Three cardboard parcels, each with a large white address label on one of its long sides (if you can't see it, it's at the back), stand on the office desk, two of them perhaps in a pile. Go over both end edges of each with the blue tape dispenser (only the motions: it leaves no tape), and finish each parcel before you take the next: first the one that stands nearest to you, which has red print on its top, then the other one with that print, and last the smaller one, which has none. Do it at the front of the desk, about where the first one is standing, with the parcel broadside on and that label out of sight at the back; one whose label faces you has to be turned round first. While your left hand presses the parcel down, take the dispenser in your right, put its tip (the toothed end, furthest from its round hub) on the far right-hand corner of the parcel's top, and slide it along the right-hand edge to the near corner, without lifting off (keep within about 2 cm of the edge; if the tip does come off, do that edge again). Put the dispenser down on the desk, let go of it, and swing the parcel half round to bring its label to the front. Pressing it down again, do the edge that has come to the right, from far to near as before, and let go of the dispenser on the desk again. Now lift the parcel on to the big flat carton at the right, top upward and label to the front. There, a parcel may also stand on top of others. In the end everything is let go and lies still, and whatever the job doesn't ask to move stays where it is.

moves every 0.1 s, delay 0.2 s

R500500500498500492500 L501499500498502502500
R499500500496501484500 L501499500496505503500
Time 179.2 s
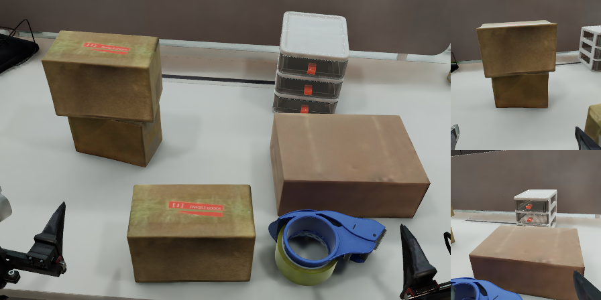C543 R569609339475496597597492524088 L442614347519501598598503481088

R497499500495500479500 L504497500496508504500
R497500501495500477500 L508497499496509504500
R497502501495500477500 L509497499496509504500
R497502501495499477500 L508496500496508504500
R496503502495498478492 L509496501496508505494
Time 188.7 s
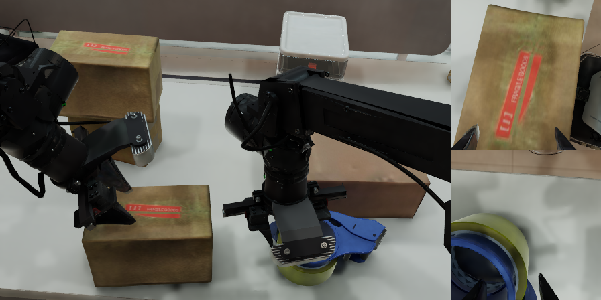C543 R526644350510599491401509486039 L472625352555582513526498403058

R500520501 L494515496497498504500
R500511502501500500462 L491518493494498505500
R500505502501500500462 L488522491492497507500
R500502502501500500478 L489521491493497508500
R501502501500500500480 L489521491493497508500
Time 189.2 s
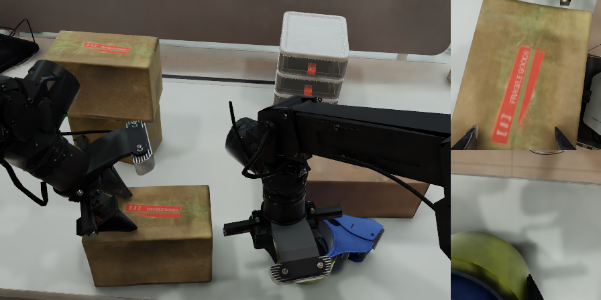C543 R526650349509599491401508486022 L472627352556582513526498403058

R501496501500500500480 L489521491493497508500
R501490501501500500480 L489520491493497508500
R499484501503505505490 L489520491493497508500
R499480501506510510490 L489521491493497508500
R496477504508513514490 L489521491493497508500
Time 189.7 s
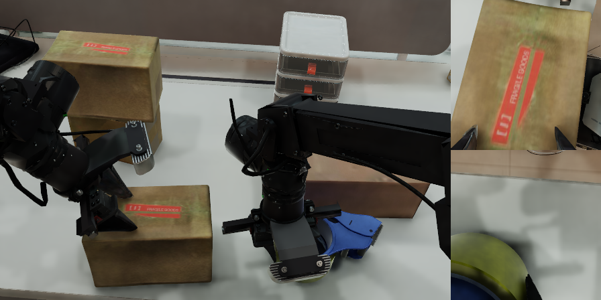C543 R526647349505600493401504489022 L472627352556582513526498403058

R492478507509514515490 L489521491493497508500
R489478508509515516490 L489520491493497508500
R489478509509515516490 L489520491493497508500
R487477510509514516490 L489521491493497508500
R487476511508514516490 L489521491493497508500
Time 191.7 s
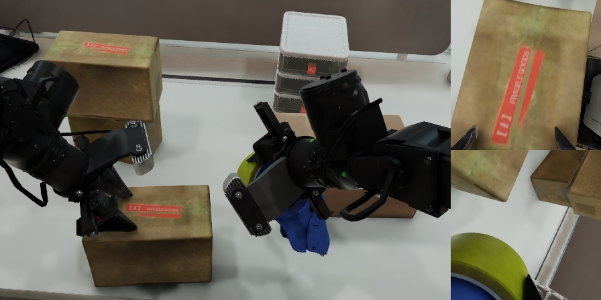C543 R512608364451559565456419540022 L472627352556582514526498403057

R493462514512514520490 L489520491493497508500
R493462513512515520490 L489520491493497508500
R494461513512515520490 L489521491493497508500
R495462512512515520490 L489521491493497508500
R496467511511514519490 L489521491493497508500
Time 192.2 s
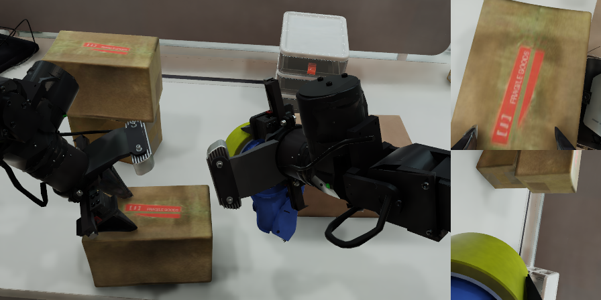C543 R510599368455540580480408535022 L472627352556582514526499403057

R497474509508510515490 L489520491493497508500
R498477508508509514490 L489520491493497508500
R498477507508509514490 L489521491492497508500
R498477506508508514490 L489521491492497508500
R499479505507507512490 L489520491493497508500
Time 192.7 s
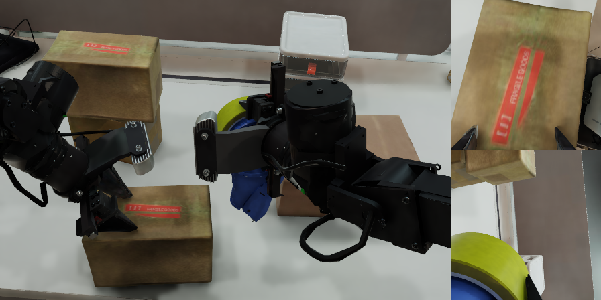C543 R509592371464523590502403525022 L472627352556582514526498403057

R499479505508508514490 L489520491493497508500
R498479505509510517490 L489521491493497508500
R499480504508509516490 L489521491493497508500
R500481503509511517490 L489521491493497508500
R500484502511513519490 L489521491493497508500
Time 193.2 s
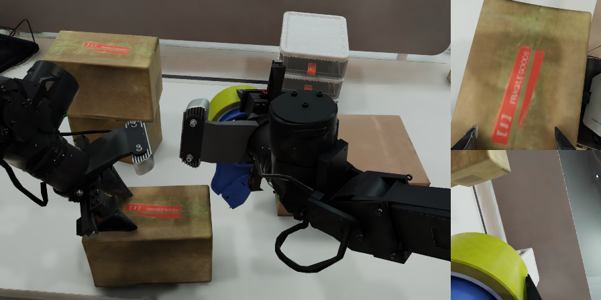C543 R508589373473511596518403516022 L472627352556582514526498403057

R501486501509509515490 L489520491493497508500
R503485500506504511490 L489520491493497508500
R503483501504502508490 L489521491493497508500
R502486500503501507490 L489521491493497508500
R502487500503501506490 L489520491493497508500
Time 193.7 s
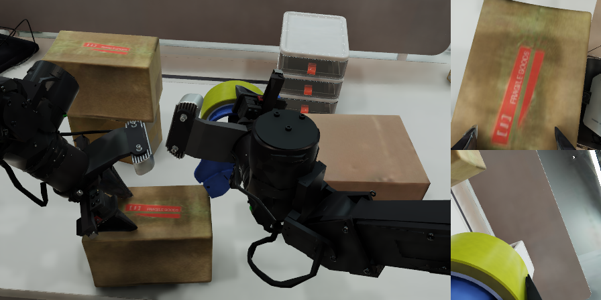C543 R507589373481503598527404508022 L472627352556582514526498403057

R501487500503501506490 L489520491493497508500
R501488500503500505490 L489521491493497508500
R501491500502500504490 L489521491493497508500
R500495500 L489520491493497508500
R500497500 L489521491493497508500
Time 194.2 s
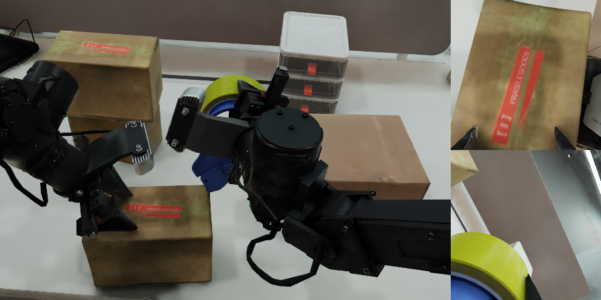C543 R508586373482500598532405505022 L472627352556581514526498403057

R500498500 L489521491493497508500
L488520491493497508500
L489521491493497508500
R497503500 L489521491493497508500
R494507499 L489520491493497508500
R494514499 L489520491493497508500
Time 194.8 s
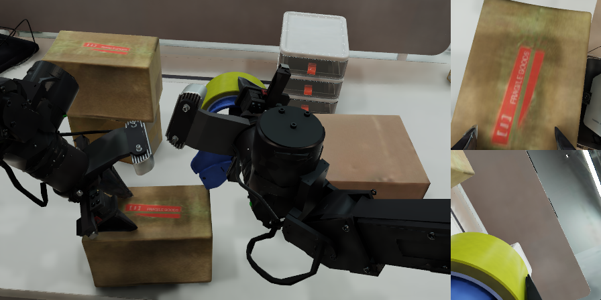C543 R508585373482499598533406505022 L472627352556581514526499403057

R497520500 L488521491492497508500
R499516500 L489521491492497508500
R500509499 L489521491493497508500
R500506495 L488521491493497509500
R501506490 L488521491493497509500
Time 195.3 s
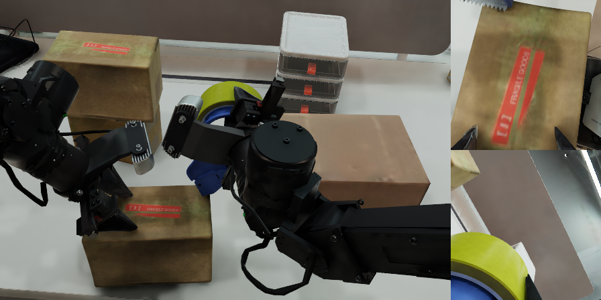C543 R507589373483498598534406504022 L472627352556581514526498403057

R501506480 L489521491493497509500
R502506473 L489521491493497509500
R503507467499499497490 L488521491493497508500
R504507464499500497490 L488521491493497508500
R503507476499500496490 L489520491493497508500
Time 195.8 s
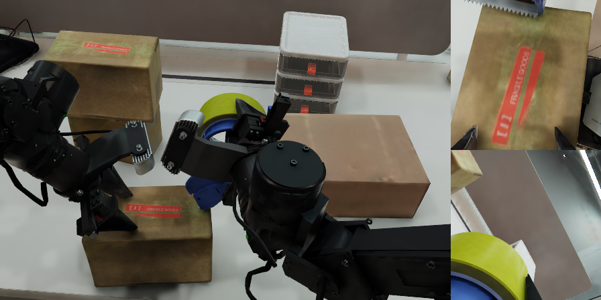C543 R507589361482497598535407504022 L472627352556582514526498403057

R503507478499500496490 L488521491493497508500
R504507476499501497490 L488521491493497508500
R502507475499501497490 L488521491493497508500
R502506480500500497490 L488521491493497509500
R503506484500500497490 L489520491493498509500
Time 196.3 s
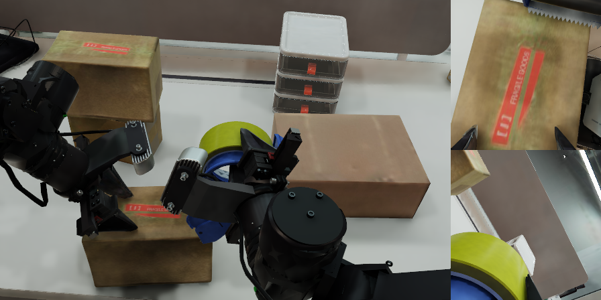C543 R508589349482497598535407504022 L472627352556581514526498403057

R502506487499500496490 L488521491493497509500
R501506489499500496490 L488521491493497508500
R501507491499500496490 L488521491493497508500
R500507495499500496490 L489521491493497508500
R500506495500500496490 L488521491493497509500
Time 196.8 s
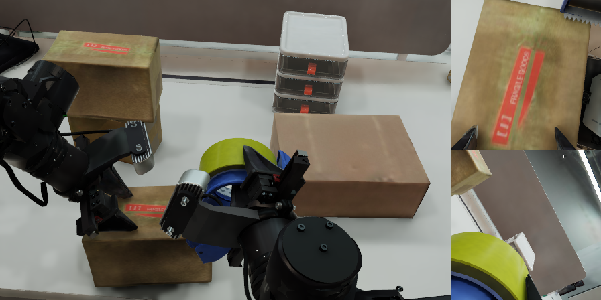C543 R509589344482497598535407504022 L472627352556581514526498403057

R500506493500500496490 L488521491493497509500
R501506492500500496490 L488521491493497509500
R501506493499500496490 L488520491493497509500
R500506496499500496490 L488520491493497509500
R499507499499499496490 L489520491493497508500
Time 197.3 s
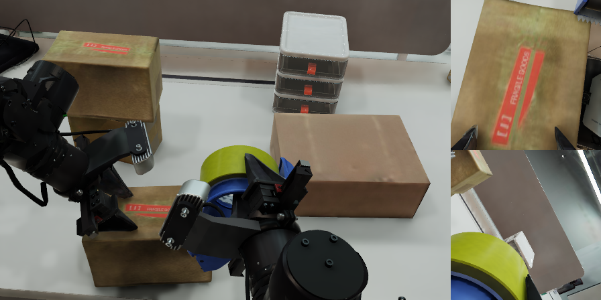C543 R509589341483497598535407503022 L472627352556581514526498403057

R499507500500499497490 L489520492494497508500
R499507500500499497490 L489520492494497508500
R498506500500499497490 L488521491493497508500
R498505500499500496490 L488521491493497509500
R499505500499500497490 L488520491493497509500
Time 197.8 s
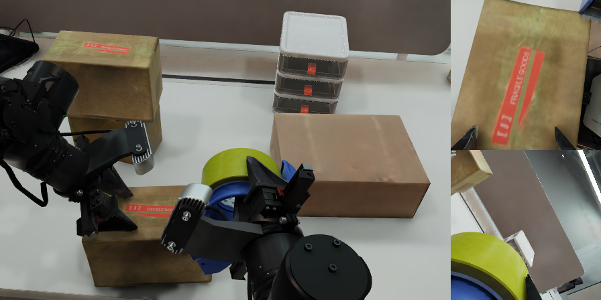C543 R509589341482497598535406504022 L472627352556581514526498403057

R499505500 L488520491493497509500
R499505500 L488521491493497508500
R499504500 L489520491493497508500
R500504500 L489520491493497508500
R500504500 L488520491493497508500
R500503500 L488520491493497508500
R500503500 L489520491493497508500
R500503500 L489520491493497508500
R500503500 L489520491493497508500
R500502500 L488520491493497508500
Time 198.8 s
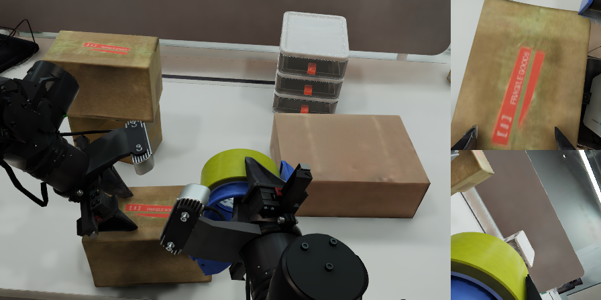C543 R509589341482499598534406505022 L472627352556581514526498403057

R500502500 L488520491493497508500
R504491502495502500490 L489520491493497508500
R509481505490504502490 L489520492493497508500
R519484511486507505490 L488520491493497508500
R527488517484510511490 L488520491493497508500
R530491519483510515490 L488520491493497508500
R530494518483510516490 L489520491493497508500
R530498517483510515490 L489520491493497508500
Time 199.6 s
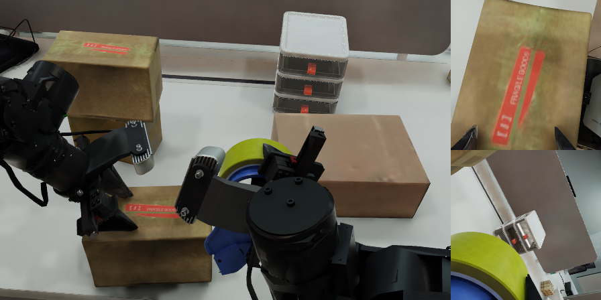C543 R519589347493525596537411526022 L472627352556581514526498403057

R530500517484510515490 L488520491493497508500
R529502517484510515490 L488520491493497508500
R528503517485510515490 L489520491493497508500
R515497511493507513490 L489520492493497508500
R514500511494507512490 L489520491493497508500
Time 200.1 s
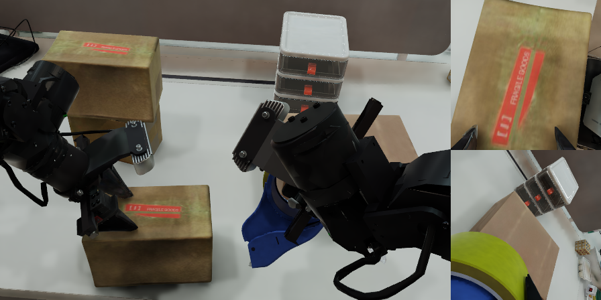C543 R534595353502552585552426544022 L472627352556581514526498403057

R517503515491508513490 L488520491493497508500
R515498514494507510490 L488520491493497508500
R513501512494506510490 L488520491493497508500
R516506514492507512490 L489520491493497508500
R514502513495507510490 L489520491493497508500
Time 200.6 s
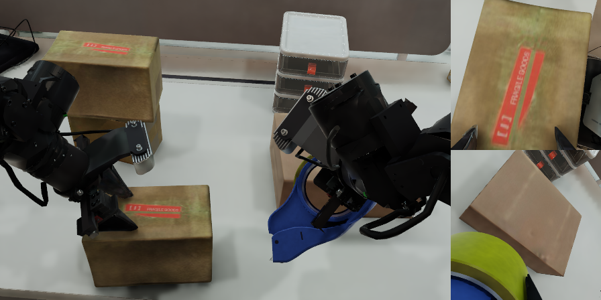C543 R543603356505568573562441551022 L472627352556581514526498403057

R512503512495506510490 L488520491493497508500
R513508514493507511490 L488520491493497508500
R512505513496507509490 L489520491493497508500
R510507511495506509490 L489520492494497508500
R512512512493507510490 L488520492493497508500
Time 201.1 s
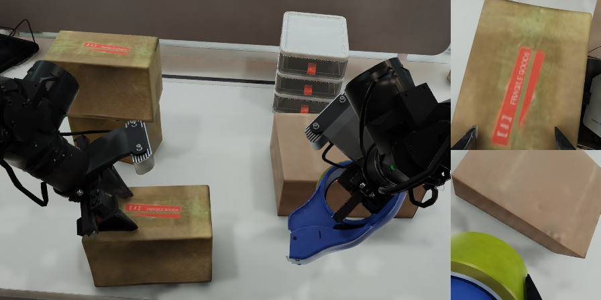C543 R554613358507582556574458553022 L472627352556581514526498403057

R511509512495506508490 L488520491493497509500
R509510511495506508490 L488520491493497508500
R510515511493507509490 L488520491493497508500
R508511511495506508490 L488520491493497508500
R508512510495506507490 L488520491493497508500
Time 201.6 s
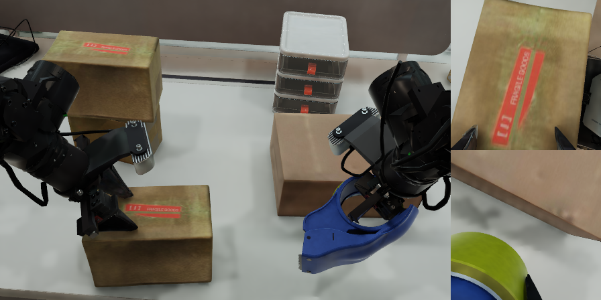C543 R561625358504593537582476551022 L472627352556581514526498403057

R508518509493506508490 L489520492494497508500
R506514509495505507490 L489520492494497508500
R505515507494506507490 L488520491493497509500
R504521505492507508490 L488521491493497509500
R503516506494505507490 L488520491493497509500
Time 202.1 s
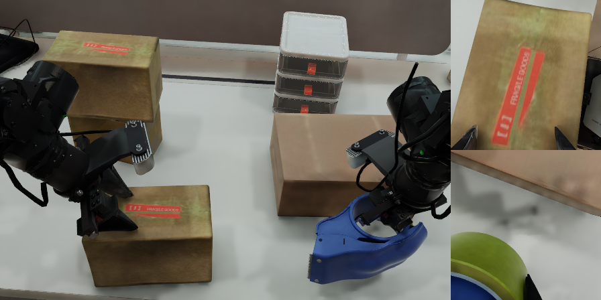C543 R567636357500598520588491546022 L472627352557581514526498403057

R502517505494506507490 L488520491493497508500
R501522503492507508490 L488520491493497508500
R499516504495505507490 L489520492493497508500
R498508507501503504490 L489520492493497508500
R496505510504501503490 L488520491493497508500
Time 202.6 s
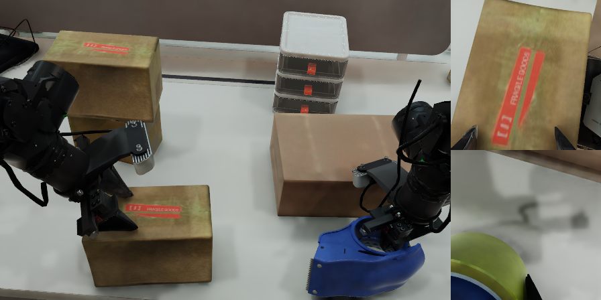C543 R570649354492600499593507536021 L472627352556581514526498403057

R496503511505501503490 L488520491493497508500
R496502510504500503490 L488520491493497508500
R497501510504500502518 L488520491493497508500
R497500509504500502518 L488520491494497508500
R498490508504500501513 L489520492494497508500
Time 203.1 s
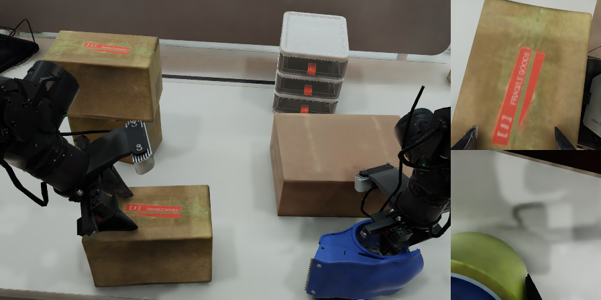C543 R570650354491600500593508536030 L472627352557581514526498403057

R500481507504500501500 L488520492493497509500
R501468506503500501500 L488520491493497509500
R502458506504500501500 L488520491493497509500
R502458504504500501500 L488520492493497508500
R490470500510497505494 L488520492493497508500
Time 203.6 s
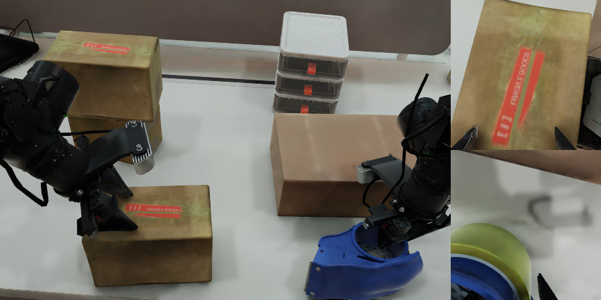C543 R570640355490600501593509535038 L472627352556581514526498403057

R477481497516494508494 L489520491494497508500
R466485497517493509484 L492512494496498506500
R462486500516495508487 L496503497497499503500
R461486500515497507493 L499495499499500501500
R473488503512499505500 L499496498
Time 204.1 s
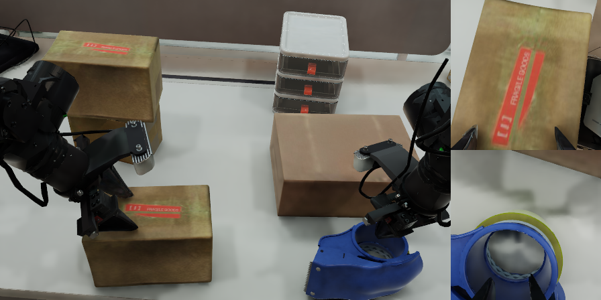C543 R558634350481597515589510545020 L472626352556582513526498403057

R473488504511499505490 L499492499
R469489501511499505491 L499487500
R462487498512498506500 L499485500
R474488503510500505500 L499490499
R474488504510500504490 L497495503499503499478
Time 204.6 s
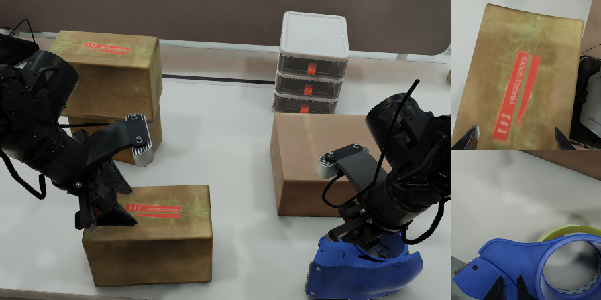C543 R543632346475594524586510550010 L472622352556582512526497403057

R468487501510500504490 L495497507498507499478
R460486498511498506500 L495497509498510498489
R473487502510500506500 L498498504499508498500
R473487502510501506500 L497500508498509497464
R466486501510500506500 L494502515497510497464
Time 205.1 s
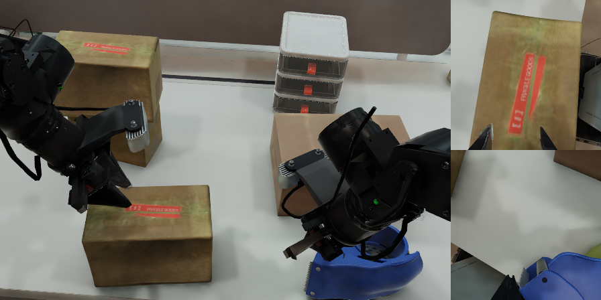C543 R531631343471591530583509554000 L471621355558581505517494402036

R460486499510499507500 L492503518497510497480
R471487502509500506500 L495502511498508498500
R475486504509501506500 L497501508499507498500
R476487505509501506500 L498502508498507498500
R476488504508500506500 L498503508498506498500
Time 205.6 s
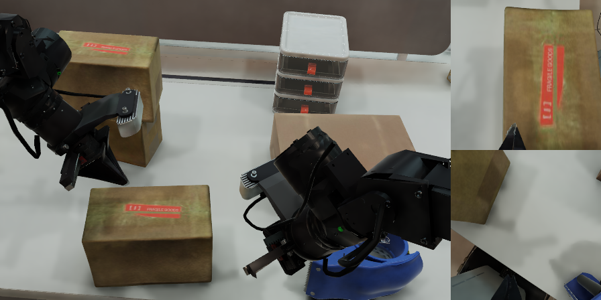C543 R518630340467587537582507557000 L468622363560580494502490400000

R480488505507500506500 L498502506498505498500
R483488505507501505500 L499500504499504498500
R485487505506501505500 L499500503499503498500
R486487506506501505500 L499500502499502498500
R487487506506501505500 L499501502498502499500
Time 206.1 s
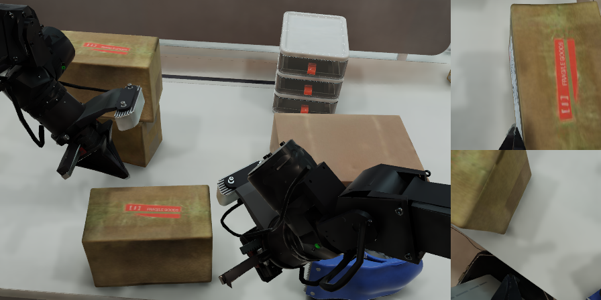C543 R512630338465585540581506559000 L468623367561579489495490401000

R486486506506501505500 L499501503498502499500
R486486506506501505500 L499501502498502499500
R488487507505501505500 L499499501
R491487508505501505500
R493487508504501505500
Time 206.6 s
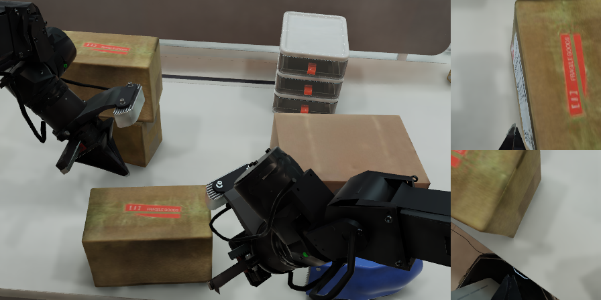C543 R509629338464584542580505560000 L467624368561578486492488401000

R493487508504501505500
R494487507504501505500
R493488507504501505500
R495490506503501504500
R498493504502501502500
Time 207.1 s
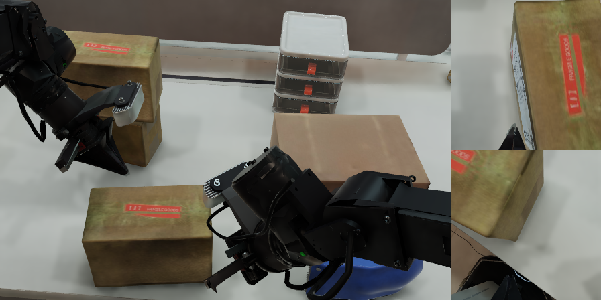C543 R507628339462582543580506560000 L467624368561578485492488401000

R499496502
R500498501
hold
hold
hold
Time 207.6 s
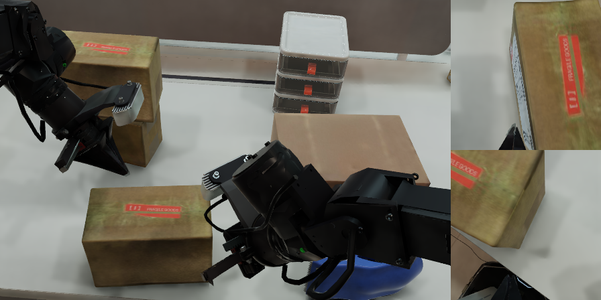C543 R506626340461580546580506559000 L467624368561577485492488401000

hold
R488498497505498503500 L501500501500502499500
R476496494509496505500 L502500503499505499500
R466497491510495506500 L502501504499506499500
R464498492509497505500 L503502504499506499500
R476501495505498502500 L502501503499504499500
R478503496507498503500 L502505502499504499500
R474505495510497505500 L503508502498505499500
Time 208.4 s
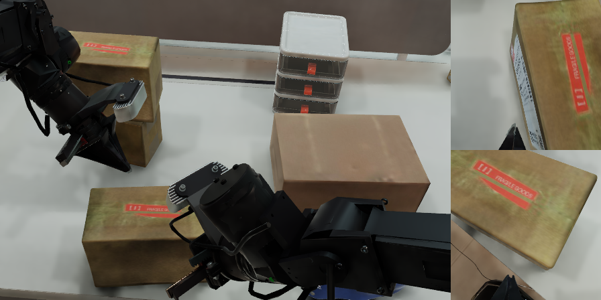C543 R493625337452570553576503565000 L468625371561576480485486402000

R471517497507497504500 L511518499499504499500
R474526502503498501500 L520525495
R482524504 L520522497
R488510513502501500500 L515510489499500500500
R490498523503503502500 L511503479497499500500
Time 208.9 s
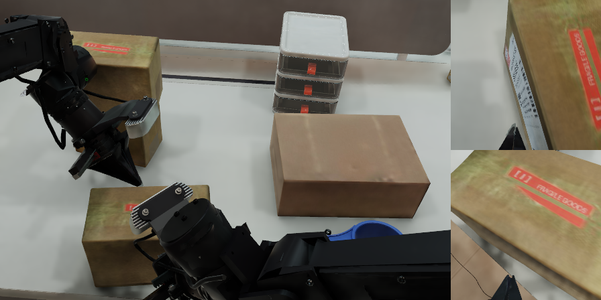C543 R482633337449565556575501567000 L474634368561575475479484403000

R501495519504497502500 L503497483498498497500
R513497509503490502500 L498494493500497494500
R522494512505486503500 L494493490499495489500
R523491514506482504500 L493492488500493487500
R522491517506479504500 L496491483504490487500
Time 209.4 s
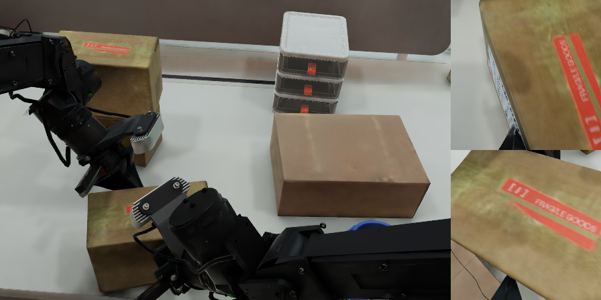C543 R485633342442563552568502574000 L473634364566572478484484403000

R521493518504478504500 L499491480507487488500
R515496518500481503500 L504491480508484490500
R509497515496484503500 L507492482508481491500
R503501511490488502500 L510494486508479494500
R502505509486491500500 L513493489508479496500
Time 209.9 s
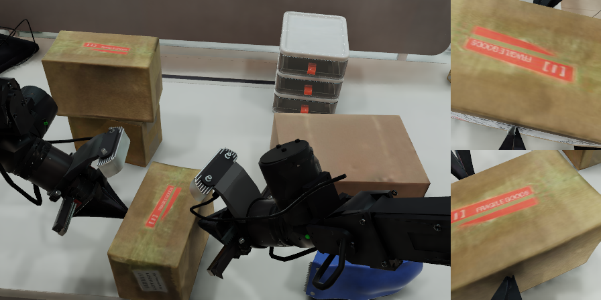C543 R497630354428558537548504587000 L470633353578563500505494400000

R499505506486492499500 L514494493506478498500
R497505503486493499500 L513495496504476498500
R496505502486492498500 L515496498502475499500
R495505503486491497500 L517495498502475499500
R494505501487487494500 L517495501501475500500
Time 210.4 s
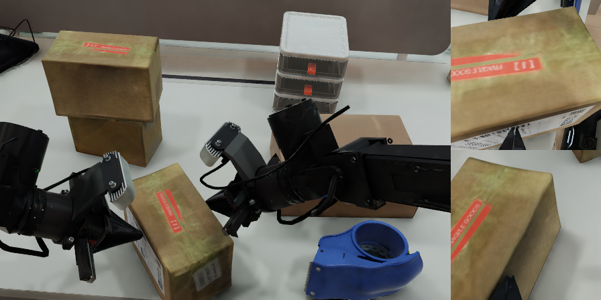C543 R498631361427565521543520588000 L477632344575560529536500407000

R494506499487484493500 L517495503500474501500
R494506496488480492500 L516496506500475502500
R495506494488478492500 L516497507500477501500
R493506493490479494500 L520498510501480501500
R491507493491481496500 L525497512502483500500
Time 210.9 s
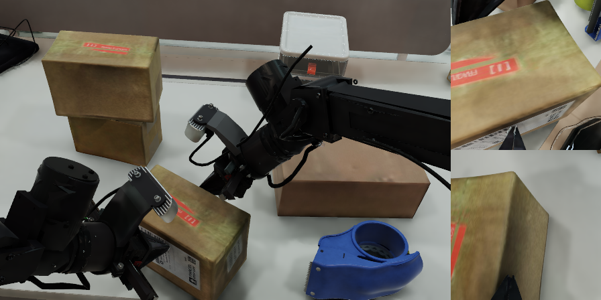C543 R494631368433574495526529592000 L486633341559565549563501423000

R489508491493487498500 L526498515502487499500
R488508488494493499500 L525499516503489499500
R487502501496497501500 L524494504503494498500
R486498513498498502500 L522488492503497496500
R492499510 L515488493503498496500
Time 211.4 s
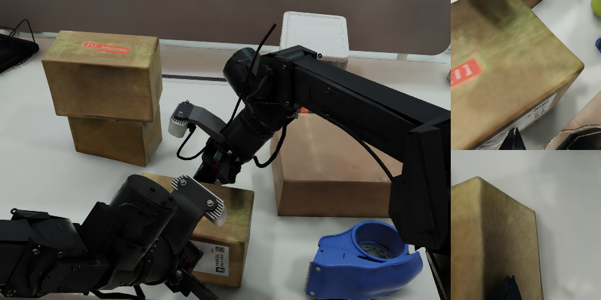C543 R490633371438577484514531594000 L499636341550568554572502431000

R513495500496503498514 L500489496502500499514
R529490495495508494506 L489486498501502501506
R533487496496510493500 L488485496501504501500
R533485495497510494505 L488487498501506502511
R535489492496510494509 L488487500501506503515
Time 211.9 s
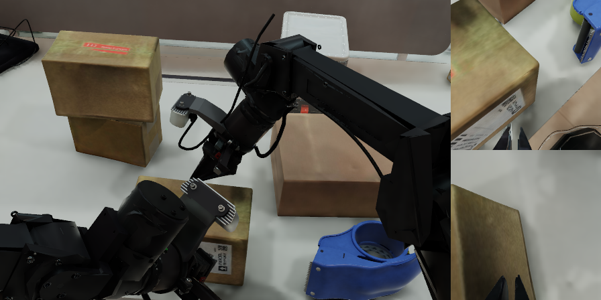C543 R498630375441580489525532591005 L499631335554568550568500427006

R536490491496510494506 L488486501501506503508
R537490490497509494511 L489487502501506502517
R538492490496509494510 L489488504501507502516
R538493489496509494505 L488487506501507503508
R537495487496509494510 L489487508501507503517
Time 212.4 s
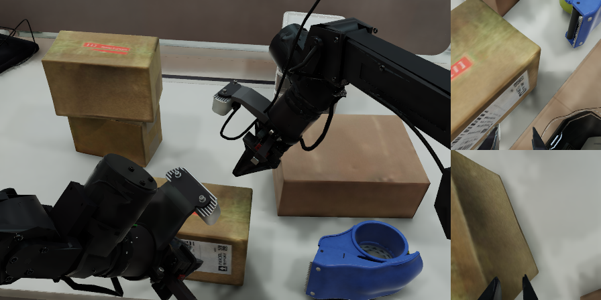C543 R513625372448585495541531586022 L493627335556571542560500420032

R537496486496508494509 L490488509501507503516
R537497487496508494505 L490489509501507502508
R537499486496509494508 L491490510501508502509
R537501486496509494507 L492491511501508503508
R537502486496509494500 L493492512501508503500
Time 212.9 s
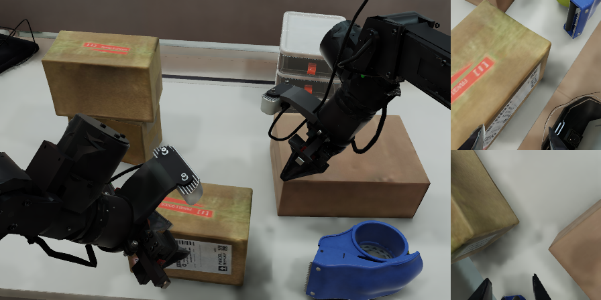C543 R534623367457590500558527577036 L488621339558574533549500413054

R537504485496509494500 L494493513501508503500
R536506484496509494500 L495493513500508503500
R532506486496508495500 L495494513501507503500
R521505489497505497500 L497496509501505502500
R517506490497504497500 L498497508501504502500
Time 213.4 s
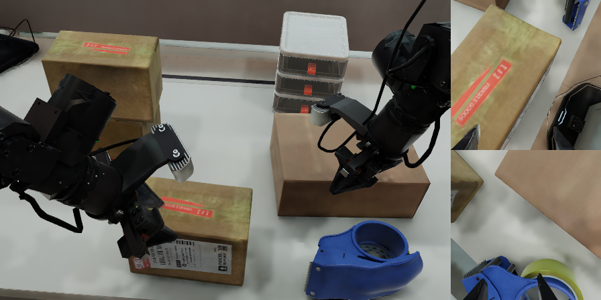C543 R550624362466594503571523567037 L485619344558577525540500408056

R515507490497505497500 L499497509501504501500
R514507491497505498500 L499497509501503501500
R512505493498504498500 L500498508501503501500
R509504494498503498500 L500498507502502501500
R507504494498502499500 L500498506
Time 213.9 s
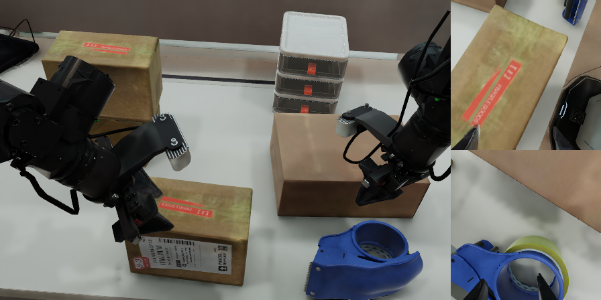C543 R558626360472596504577520560037 L484618346558579520534499406056

R507504493498502500500 L500497506502501501500
R507504493498502499500 L500497506501502501500
R506503494498502499500 L500498506
R505504494497502499500 L500498505
R503503494 L500498504
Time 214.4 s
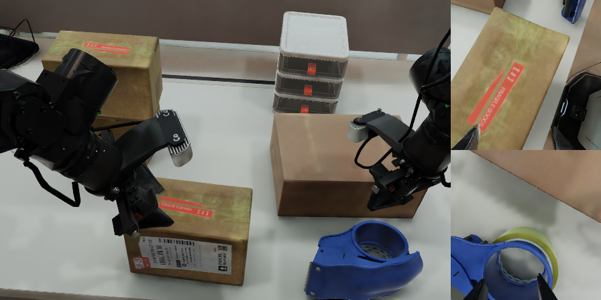C543 R561627358474597505580518557037 L484618348558579519532499405056

R500502495 L500498504
R499502495 L500498504
R499502495 L500499504
R499502495 L501498503
R499502495 L501499503
R499501495 L500499504
R499501496 L499499503
